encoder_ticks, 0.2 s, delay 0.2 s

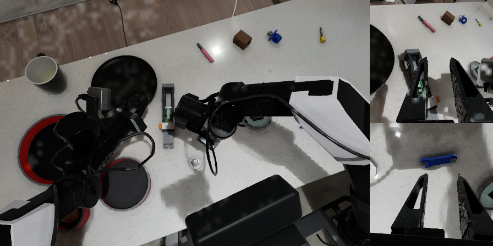R joints 45 119 -98 52 -26 14, 333 -106 64, 18 -15 -97, 46 -86 22, 30. L joints -27 109 -60 -43 -23 -10, 450 44 170, 57 -78 -27, -63 -62 46, 23. Camera 186 51 718, 29 -13 -95, -41 -91 0
2557,3398,938,2645,1753,2202,30,1739,3283,1361,1562,1790,1933,23

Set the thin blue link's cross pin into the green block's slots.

2569,3401,937,2647,1741,2022,30,1739,3283,1361,1562,1790,1933,24
